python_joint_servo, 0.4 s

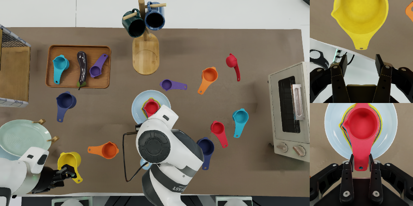R joints 24 13 19 -118 -14 135 47, 449 1 76, 13 2 -99, 11 -99 -1, 33. L joints -13 -37 5 -161 -13 106 -32, 230 337 102, -35 -23 -91, 54 -84 1, 55. Camera 461 -5 753, 11 0 -99, 0 -100 0
right.servo_j([0.416, 0.232, 0.337, -2.051, -0.236, 2.364, 0.822])
right.gripper.move(0.033)
left.servo_j([-0.224, -0.646, 0.084, -2.814, -0.220, 1.844, -0.567])
left.gripper.move(0.055)

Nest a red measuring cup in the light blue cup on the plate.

right.servo_j([0.421, 0.238, 0.335, -2.042, -0.247, 2.356, 0.833])
right.gripper.move(0.000)
